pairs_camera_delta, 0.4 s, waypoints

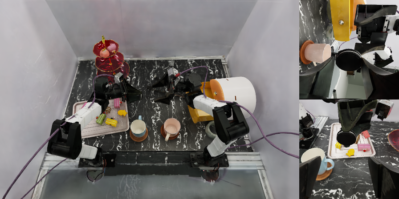R 30 -37 847, -100 6 -7, -9 -85 52, 86. L -57 -28 862, 94 -19 27, 13 -54 -83, 46. Camera 953, -2 -51 -86

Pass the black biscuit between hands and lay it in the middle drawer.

R: rotation rx=-0.2 ry=+0.1 rz=+0.0 grip=+1 | L: position x=+18 y=-12 z=-13 rotation rx=+1.1 ry=+3.0 rz=-3.7 grip=-45
